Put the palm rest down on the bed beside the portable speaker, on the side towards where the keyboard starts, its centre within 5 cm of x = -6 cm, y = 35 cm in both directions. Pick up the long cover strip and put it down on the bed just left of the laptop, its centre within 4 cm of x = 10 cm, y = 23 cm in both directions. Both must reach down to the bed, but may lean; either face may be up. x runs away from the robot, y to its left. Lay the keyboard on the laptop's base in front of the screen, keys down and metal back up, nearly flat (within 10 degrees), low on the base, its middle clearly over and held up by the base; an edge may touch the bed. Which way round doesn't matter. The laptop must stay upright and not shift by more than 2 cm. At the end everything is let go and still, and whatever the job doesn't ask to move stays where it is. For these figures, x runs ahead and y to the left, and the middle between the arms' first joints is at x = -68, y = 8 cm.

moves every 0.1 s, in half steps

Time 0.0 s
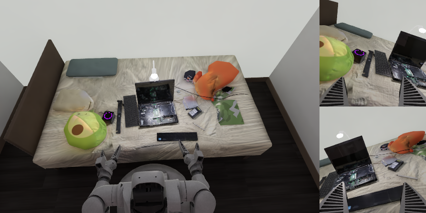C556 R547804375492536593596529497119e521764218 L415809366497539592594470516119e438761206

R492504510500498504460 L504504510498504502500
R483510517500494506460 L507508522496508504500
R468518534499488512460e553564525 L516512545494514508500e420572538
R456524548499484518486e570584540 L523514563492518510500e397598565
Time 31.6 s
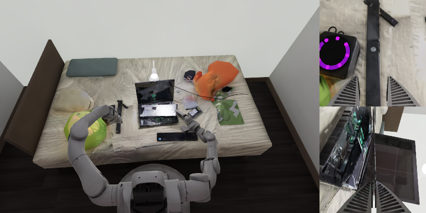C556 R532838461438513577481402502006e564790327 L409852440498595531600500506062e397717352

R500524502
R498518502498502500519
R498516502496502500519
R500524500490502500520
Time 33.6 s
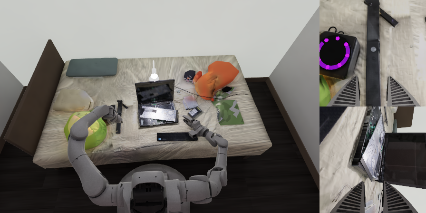C556 R551841446442533575480406526039e575793312 L409852440498595531600500506062e397717352

R571434447
R569438443e560480453
R569440447e562474455
R571444449
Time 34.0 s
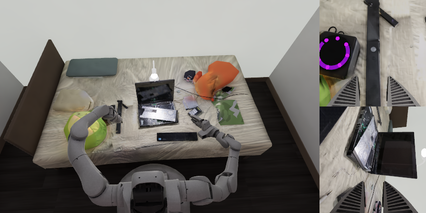C556 R565826437442532575480405526039e585789305 L409852440498595531600500506062e397717352

R552460461
R534478470
R515494481
R504500490e515490489
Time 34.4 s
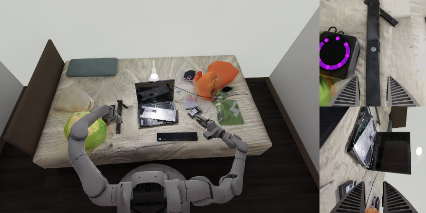C556 R571821433442533574479406526039e589786302 L409852440498595531600500506062e397717352

R498506494e510494491
R502506496
R502506496
R500506496
R500504496
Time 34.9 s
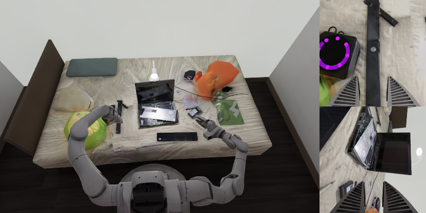C556 R571821433442534574479406526039e591786301 L409852440498595531600500506062e397717352

R500504498
hold
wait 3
L500508500
L500516500
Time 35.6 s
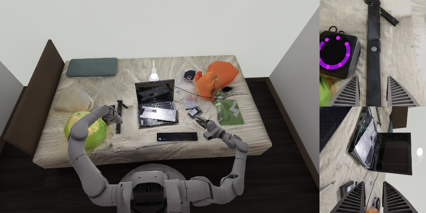C556 R571822432442534574479406526039e591786301 L408852440498595530600500506062e397717352

L502520500
L504518500
L502514500
L502512502
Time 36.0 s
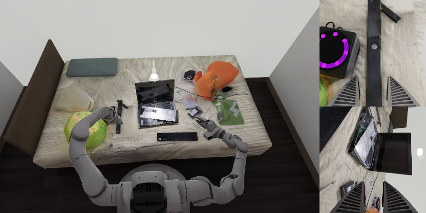C556 R571822432442534574479406526039e591786301 L408856440498595530600501506062e398719353

L502508502
L504508502
L504510502
L504508502
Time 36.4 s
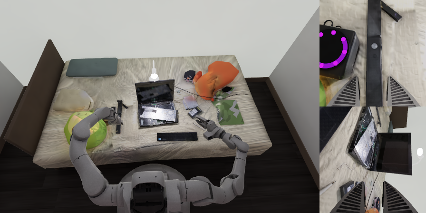C556 R571822432442534574479406526039e591786301 L408857439498595530600501506062e398720353

L502506502
L502502504
L502500502
L504500502e492502496
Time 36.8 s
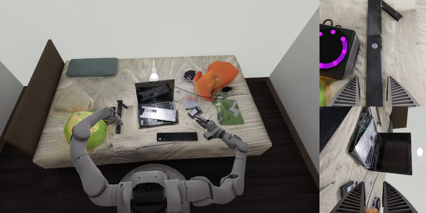C556 R571822432442534574479406526039e591786301 L409858440498595531600500506062e398721353

L504500502
L500504496
hold
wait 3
L500500500
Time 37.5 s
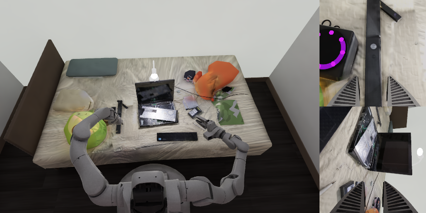C556 R571822432442534574479406526039e591786301 L409858440498595531600500506062e398721353

L500500500502500498463
L500500500502500498463
L498502500500500500479
L502502500500500500491
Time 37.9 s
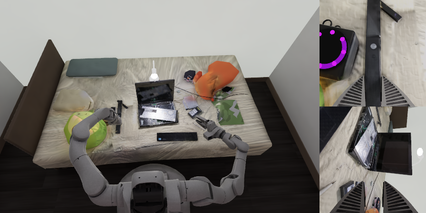C556 R571822432442534574479406527039e591786301 L409858440498595531600500506034e397721352

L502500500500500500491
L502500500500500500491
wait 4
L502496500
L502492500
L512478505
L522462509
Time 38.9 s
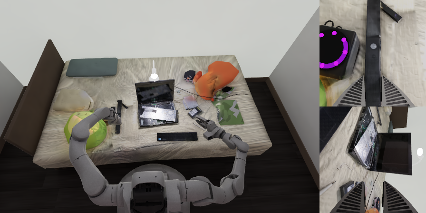C556 R571822432442534574479406527039e591786301 L409856440498595531600501506034e398720353

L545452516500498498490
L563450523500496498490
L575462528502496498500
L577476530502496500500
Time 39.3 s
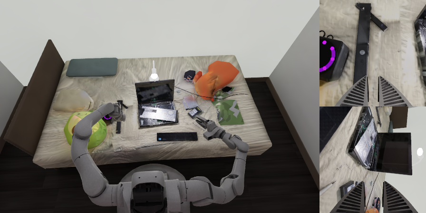C556 R571822432442534574479406527039e591786301 L419848444497595531600500509022e401717354

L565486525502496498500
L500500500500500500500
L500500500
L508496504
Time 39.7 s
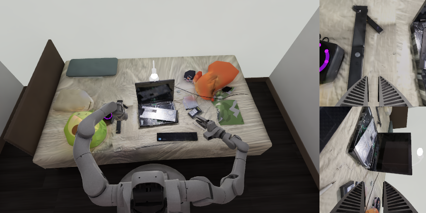C556 R571822432442534574479406527039e591786301 L422848445496595531600501510022e405717355

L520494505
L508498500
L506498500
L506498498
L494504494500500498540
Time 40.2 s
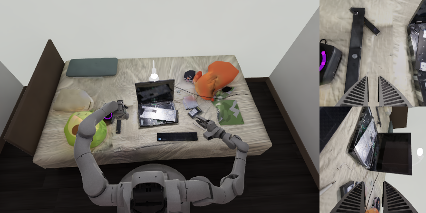C556 R571822432442534574479406527039e591786301 L424847445496595531600501509030e405717355

L479508489500502498540
L455514486500506498523
L445514483500506498500
L457508486
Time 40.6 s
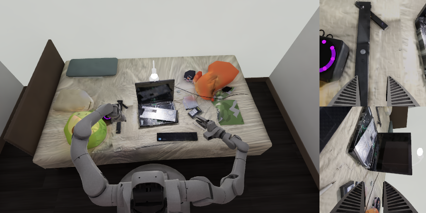C556 R571822432442534574479406527039e591786301 L416850442499595530600499507060e400718353

L468508490502504498500
L472512493
L480508497
L488508501
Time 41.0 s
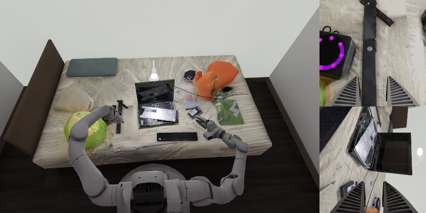C556 R571822432442534574479406527039e591786301 L412852440500595531600499505060e396718352

L490512502
L490510502
L494510504
L496512504
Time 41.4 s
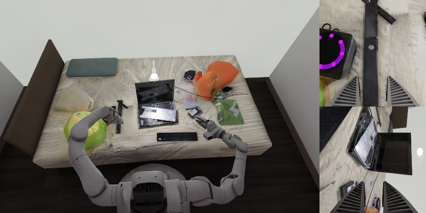C556 R571822432442534574479406527039e591786301 L411855440500595531600498505060e396719352

L496514504
L498510504
L498510506
L498510506
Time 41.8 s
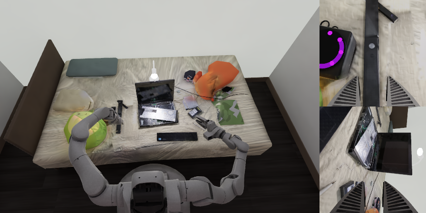C556 R571822432442534574479406527039e591786301 L410857440500595531600498505060e397720352

L498508504
L500506504
L500504506
L500502506
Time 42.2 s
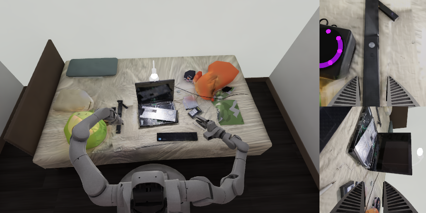C556 R571822432442534574479406527039e591786301 L410858439500595531600498505060e397721352

L498500506
L498500506
L498500506
L498500506
L498500506
L498500506
L498500506
L498500506
L498500506
L498500506
L498500506
L498500506
L498502506
L498504506
L498502506502500502464
L498502506502500502464
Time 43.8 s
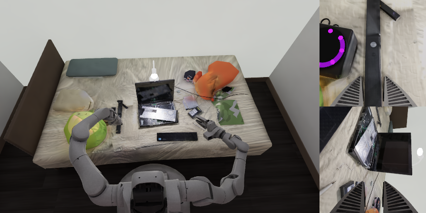C556 R571822432442534574479406527039e591786301 L409858439499595531600499505039e397721352

L502498506502500500480e506506502
L502498504502500498492
L502498502500500498492
L502498502500500500491e506506502
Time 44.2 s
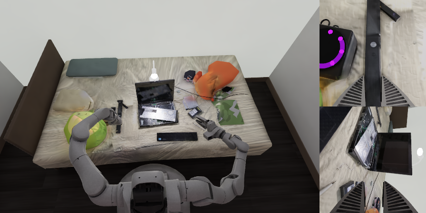C556 R571822432442534574479406527039e591786301 L409858440499595531600499505034e397721352

hold
hold
L504498502
hold
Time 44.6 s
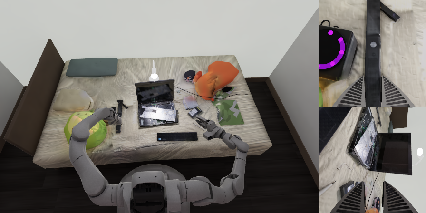C556 R571822432442534574479406527039e591786301 L410858440499595531600499505034e397721352

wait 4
L498498500
L498494500
L498490500
L500486502
L500486502
